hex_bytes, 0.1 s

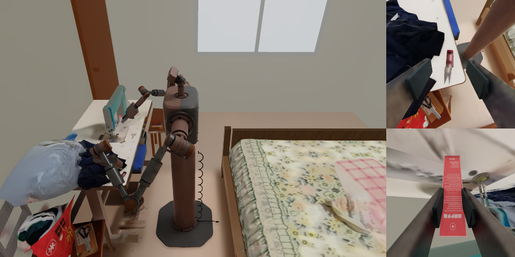R -574 1086 1818, -70 67 -23, 31 0 -95, 24. L -467 1056 1212, 14 82 56, 97 0 -25, 50. Camera 1930, 0 54 84, 100 0 0

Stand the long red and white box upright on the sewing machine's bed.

800800800800800800A938008008008008008005DB
